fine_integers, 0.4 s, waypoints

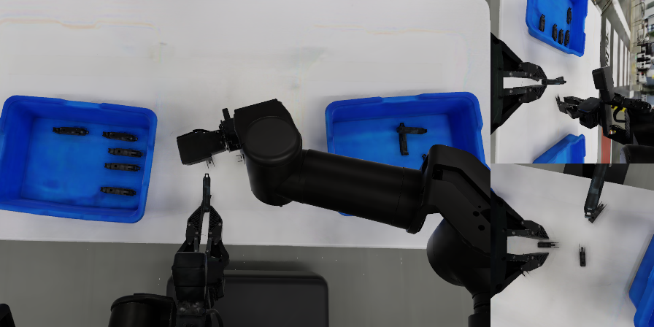R 444 -2 34, 0 1 -100, 96 28 1, 30. L 308 81 115, 79 1 -62, 1 -100 0, 13. Camera 300 8 851, 14 0 -99, 2 -100 0
44423,-207,3371,-18800,-25162,-130,2986,30761,8082,11511,-28233,-198,-13742,1307

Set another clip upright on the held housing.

44222,-241,1487,-18785,-25170,-82,3026,30753,8074,11520,-28242,-210,-13737,0
